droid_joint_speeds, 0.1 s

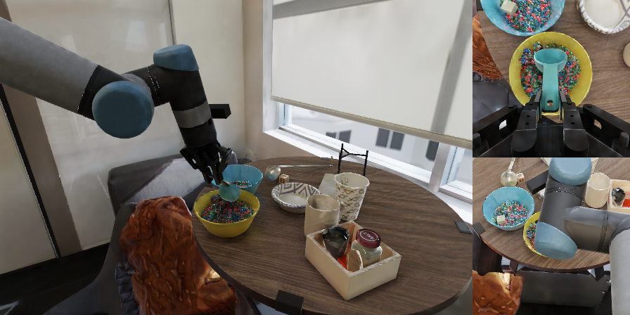R joints -217 -82 114 -134 -83 -46, 531 -197 169, 25 -3 -97, 15 -99 7, 20. Camera 85 -599 462, 74 55 -38, 58 -81 -4

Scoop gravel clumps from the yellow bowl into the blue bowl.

[-0.21, -0.09, 0.33, -0.40, 0.27, 0.00, 1.00]
